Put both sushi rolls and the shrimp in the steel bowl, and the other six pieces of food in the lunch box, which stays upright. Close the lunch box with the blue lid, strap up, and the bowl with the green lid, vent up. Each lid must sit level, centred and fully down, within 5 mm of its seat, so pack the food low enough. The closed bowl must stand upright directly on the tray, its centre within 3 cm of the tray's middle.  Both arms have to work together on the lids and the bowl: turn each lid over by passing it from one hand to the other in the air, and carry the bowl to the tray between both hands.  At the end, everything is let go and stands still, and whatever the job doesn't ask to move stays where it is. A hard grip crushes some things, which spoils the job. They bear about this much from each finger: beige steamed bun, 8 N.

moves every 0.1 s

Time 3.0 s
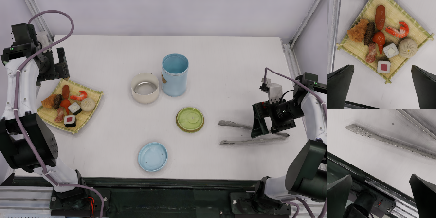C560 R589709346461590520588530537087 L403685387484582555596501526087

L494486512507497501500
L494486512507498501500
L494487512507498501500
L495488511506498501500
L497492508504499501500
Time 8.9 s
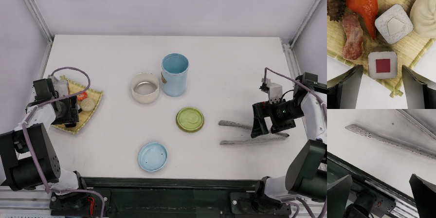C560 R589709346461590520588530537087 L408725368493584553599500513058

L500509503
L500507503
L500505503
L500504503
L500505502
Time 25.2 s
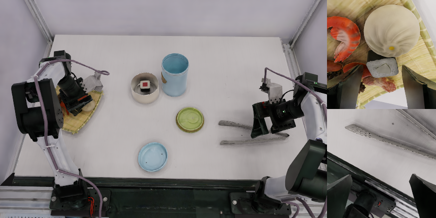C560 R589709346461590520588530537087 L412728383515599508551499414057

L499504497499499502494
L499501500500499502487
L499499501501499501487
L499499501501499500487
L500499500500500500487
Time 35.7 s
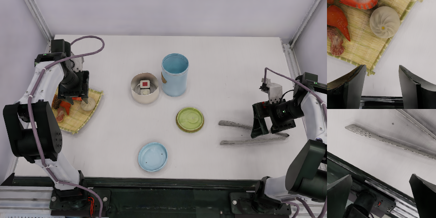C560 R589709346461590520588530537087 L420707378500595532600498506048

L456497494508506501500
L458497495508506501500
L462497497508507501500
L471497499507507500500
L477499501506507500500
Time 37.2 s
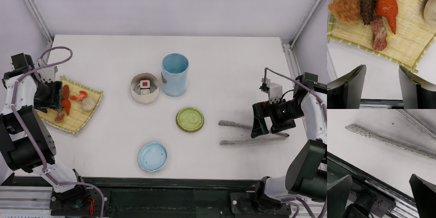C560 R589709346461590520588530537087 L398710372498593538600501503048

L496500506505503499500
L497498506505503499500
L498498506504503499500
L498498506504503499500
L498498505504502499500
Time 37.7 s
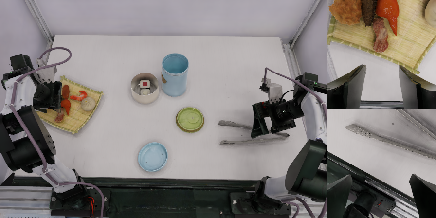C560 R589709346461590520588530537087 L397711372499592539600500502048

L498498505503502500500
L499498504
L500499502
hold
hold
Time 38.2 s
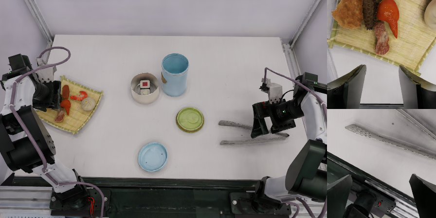C560 R589709346461590520588530537087 L396711373500591541600500500048

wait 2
L500506500500499500495
L500512500499498500495
L499525501498495500495
L499532503497494500500
L498530504497493500500
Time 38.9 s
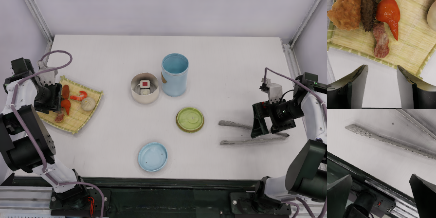C560 R589709346461590520588530537087 L397714373500591542600500501043

L497532504496493500500
L497530503497494500500
L497529502497495500500
L498527501497496500500
L498523501497496501500
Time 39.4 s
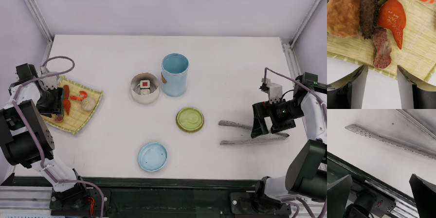C560 R589709346461590520588530537087 L396723374499591541600499504043

L498521501497496501500
L499520500497497500500
L499521500497497500500
L500519498496497500500
L500518498496497500500
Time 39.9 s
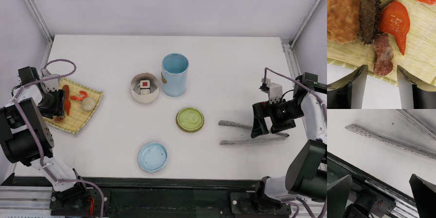C560 R589709346461590520588530537087 L396726374498591541600500505043

L500517498496497500500
L500515498496497500500
L501515497496497500500
L501513497496497500500
L501512497496497500500
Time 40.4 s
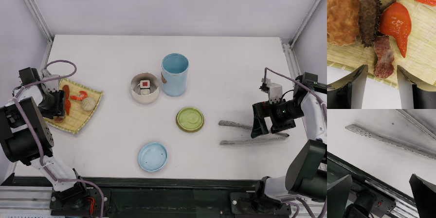C560 R589709346461590520588530537087 L395727374498591542600500505043

L501512497495497500500
L501511497496497500500
L501510497496498499494
L501506498498498500494
L500502499499499500487
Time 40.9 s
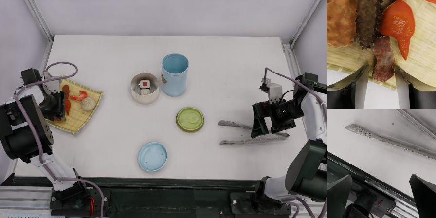C560 R589709346461590520588530537087 L396730374497592539600500508036

L500501500499500500487
L500501499499500500487
L500501499499500500487
L500501499499500500494
L500500499499500500494
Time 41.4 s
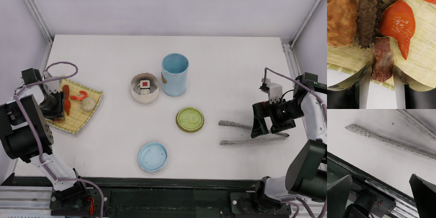C560 R589709346461590520588530537087 L396730374496592539600501508031

L500500499500500500494
L500500499500500499504
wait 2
L500497499
L500493499
L504482499500502499500
L507470499
L518461497503506498500
L527453500507509497500
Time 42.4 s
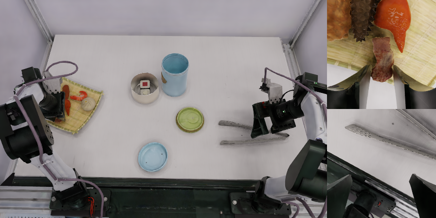C560 R589709346461590520588530537087 L398727372499594535600499507031

L529453502510510497500
L536458501511512496500
L541466498511514495500
L548471495511516494500
L538479493508513494500
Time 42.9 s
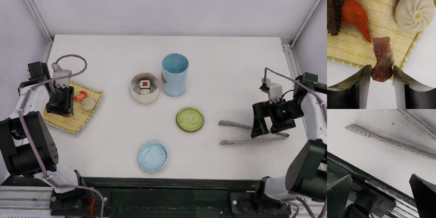C560 R589709346461590520588530537087 L411716372507589544600496493031

R496498501 L538479493508513494500
R491496503499500502500 L538479494509514494500
R488495504 L547478492510516494500
R490495504 L539479494509514494500
R482490507499501505494 L538478495510514494500
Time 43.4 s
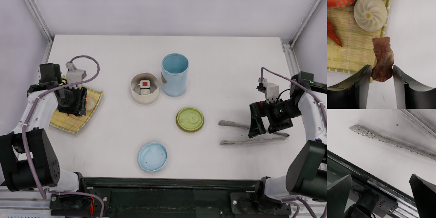C560 R586709346461590519587530538086 L424711370519585549597492478031

R474485510499501507494 L539479494510513493500
R465482513498501509490 L546479492510515493500
R471485510498501508494 L539480494510513494500
R468484510497502509487 L538477497511512493500
R465482510497503510489 L538478496510512493500
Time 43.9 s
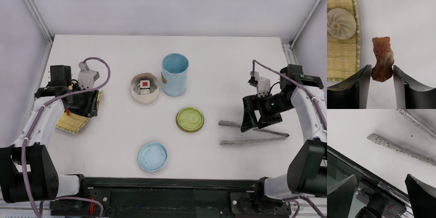C560 R577705350456588517585536538071 L436707368530581551592489463031

R457478513497503511492 L546477496511514492500
R464482511497502510500 L539478498511512492500
R464482512497503511489 L538477499512511492500
R463481513497503511494 L538476499512511492500
R456478515497503512492 L545474498513513491500
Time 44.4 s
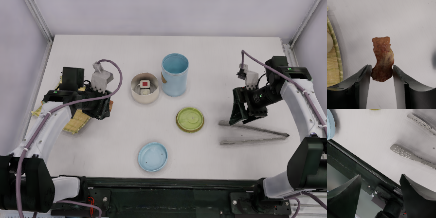C560 R564700353448584513582545536058 L450703365541576551585487449031

R463480514498502510500 L538476499512512492500
R463480515498502511492 L537475499512511491500
R462480516498503511495 L539475499512512491500
R456478518498502512500 L547473497513514491500
R463481515500501511500 L539475498512512491500
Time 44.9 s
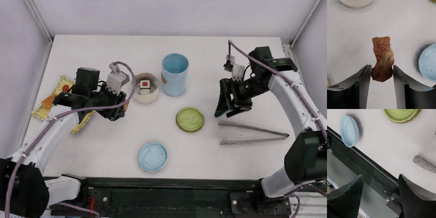C560 R550695357441580510578553534051 L464699363553570549576487436031

R462480516499502511500 L538473499512511491500
R462479517499502512500 L538472499512511490500
R455475519499502512500 L546469498513514490500
R462479516500501511500 L538471499512512491500
R461479515499501511500 L538469501513511490500
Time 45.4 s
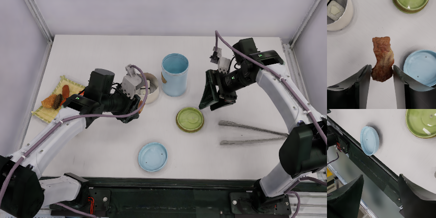C560 R537690360434575508573561532051 L477696361563564545565488425031

R461478516499501512500 L540467502513511489500
R454475519499501513500 L548464501514514489500
R462479515500500511500 L541467502513512490500
R460480513500501511500 L538468505513511490500
R459482512499501511500 L536467506513510489500
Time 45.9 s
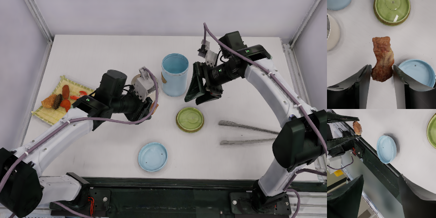C560 R525686364428569507568568528051 L489694359571558540555490417031

R459483513500501511500 L536468505513510489500
R459490509501500510500 L531470505512508490500
R465496506501500509500 L523472506511506490500
R470499504502501507500 L517473507510504491500
R476502503501500506500 L514475507509504491500
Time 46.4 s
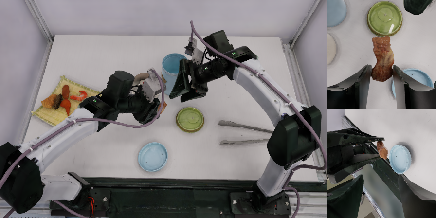C560 R513684365424564507563572528051 L495692359575554538549493413031

R481506502500500504500 L512477505507504493500
R485506502501500503500 L511479504506503493500
R486508502501500503500 L510480503506503494500
R487509500 L510479503506503494500
R488509501 L509480503506503494500
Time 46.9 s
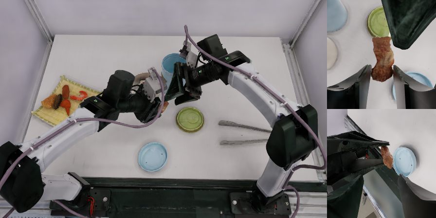C560 R508687364422563505562574527051 L497691359577551538548493412031

R490506502 L506482503505502495500
R491506503 L504485502504501496500
R491505503503501501500 L502490501503500498500
R492505503 L500494500
R494504503 L499496499
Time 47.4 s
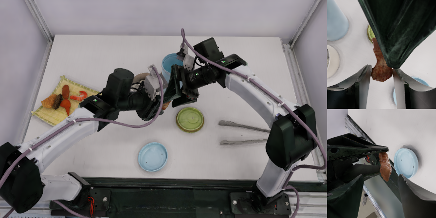C560 R506688363422562505561575527051 L498687360580546539546495411031

R496502505 L498498500
R497502505503501501500
R497502505503501501494 L498502500
R497502505503501501494 L498503500
R498501504502501500487 L498503500
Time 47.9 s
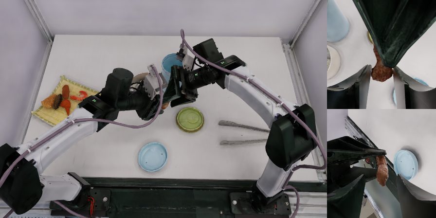C560 R505689364421562506561575527044 L498686360580545539546495411031

R498500503502501500487 L498503500
R499499501501500500487 L498503500
R499499500501500500487 L498503500
R500500500500500500487 L498503500
R500500500500500500487 L499503500
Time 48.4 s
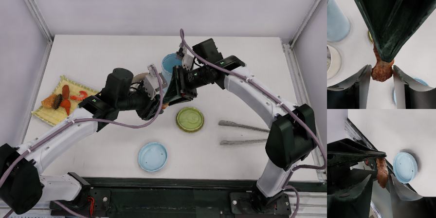C560 R505689364421561507561574528021 L498686360580546540546496412031

R500500499500500500488 L499503500
R501500499499500500489 L499503499
R501500499499500500494 L499502499
R501500499499500500494 L499502499
R501500499499500500494 L499502499
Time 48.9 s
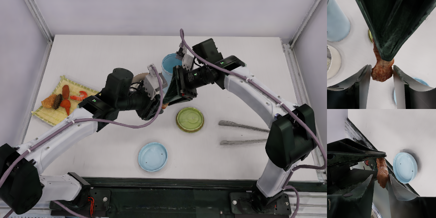C560 R505689364422562507561574528018 L498686360580546540547495412031

R501500499499500500504 L499502499
L499502499
L499502499
L499502499
L499502499
L499502499
L499502499
L499502499
L499502499
L499502500
L500502500
L500502500
hold
L499502500
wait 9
L500501500500501500520
L500502500500501500520
L500501500500501500516
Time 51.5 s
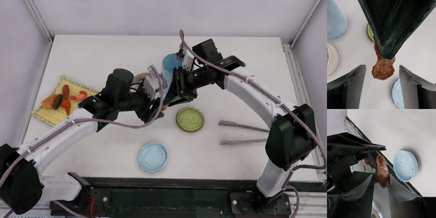C560 R505689363422562506561574527018 L498687359579547539547494412050

R499498501 L503498501
R498498502 L503497502
R498498502 L503497502
R499498502 L503497502
R503495505 L499501500
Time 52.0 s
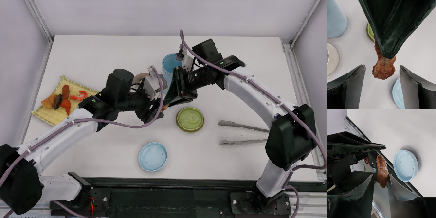C560 R505689363422562506561574527018 L498688359579548539546495412050

R507491506 L495504498
R512485513504500499500 L486511497500498499500
R518479520506500498500 L477515496499495499500
R517477532513501494500 L472511501498489498500
R514483539516501491500 L470506506497485497500
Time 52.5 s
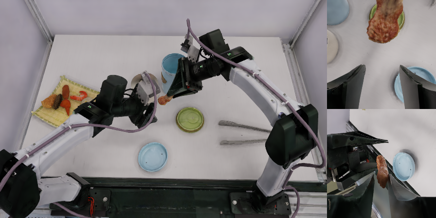C560 R509682369422561511562573531018 L491694358576550542551493414050

R510493543519502486500 L470503513495479497500
R509501548521503482500 L469503518492475497500
R511504552523505480500 L468505519490472497505
R511503554525505479500 L467507519489470498505
R511504556526506478500 L465509517488470498506
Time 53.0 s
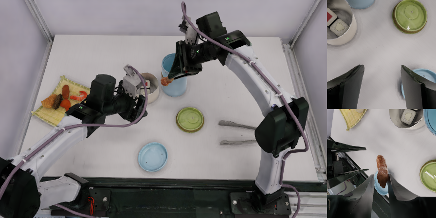C560 R511678386432568529572554544018 L480695365564552557572487432055

R511504557527506478500 L464510516487469499500
R509506556527506478500 L463511515487469499500
R509507556527506478500 L463510515487469499500
R509505559528506479500 L464509517487469499500
R508502563530506480500 L463508518487468499500
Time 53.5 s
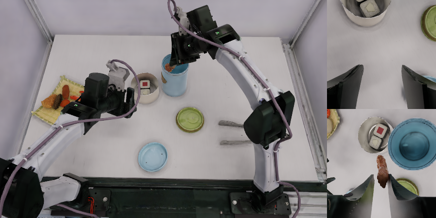C560 R513680403449571548582525551018 L468700370542560567590480461057

R508502559529506482500 L464505520488468499505
R507502554527505484500 L464503520489468499505
R505502542522505488500 L464502520489468499506
R504504532517504491500 L464503519489468499500
R503506523512504494500 L464504518489468499500
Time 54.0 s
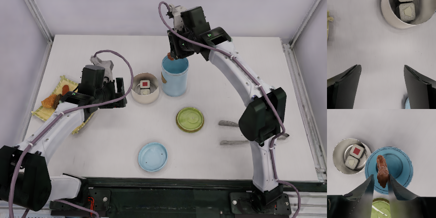C560 R514682415458565563585503552018 L456702376519570569597477496064

R503504517508503495500 L463504517489468499500
R502499514507503496500 L463504516489468499500
R502496513507503497500 L463504516489468499500
R502497512506503497500 L463504515489468500500
R501497512506502497500 L463505514489467500500
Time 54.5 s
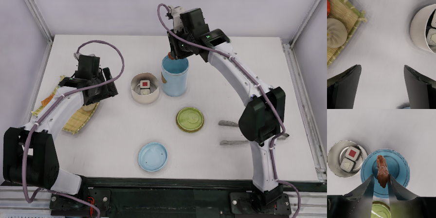C560 R515682417460564566586500552018 L445705383497578562592478531064

R501498510505502497500 L462505513489467501500
R500499507504501498500 L462505512489467501500
R500498504 L461505511489467501500
R500496502 L461505510489467501500
R500497501 L461506509488467501500
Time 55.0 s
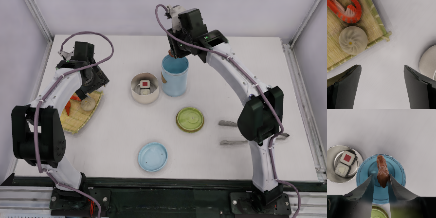C560 R515682419463562569586496551018 L433707390479585548576483563064

R501498499 L461506507488468502500
R501499498 L463506505488469502500
R501499498 L466506502488471502500
R501499498 L471504499489475502500
L475503496490478503500
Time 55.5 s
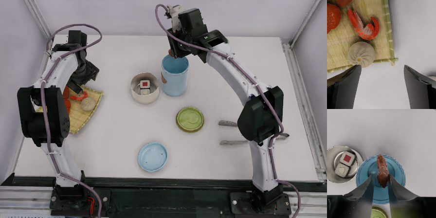C560 R515682420463562569586496551018 L423710397468589531554490584064

L478502494491482503500
L481501493492484503500
L482501493493486503500
L483501493493487503500
L483500494493487503500
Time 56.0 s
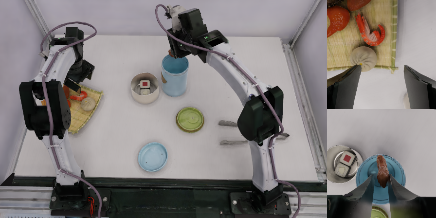C560 R515682419463562569586496551018 L420711398465591522543495590064

L483500495493487504500
R500498499 L485500494494489504500
R500497499 L488500491495491504500
R500497499 L490499489495493504500
R501497500 L491498491496494504500
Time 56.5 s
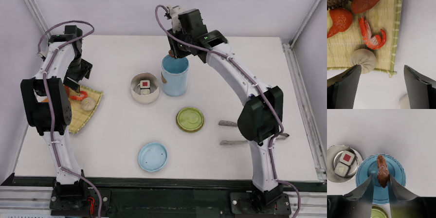C560 R515683419463562569586496551018 L418711399463591517537497593064

R500497500 L491498492496495504500
R500497499 L491498492497495503500
R500497499 L492498493497496503500
R500497500 L494499494497497502500
R501497500 L496499497
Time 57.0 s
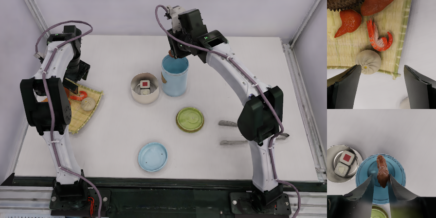C560 R515683419463562569586496551018 L416710397460591513533501595064

R500497500
R500497500
R500497499
R500497500
R500497500
R500498500
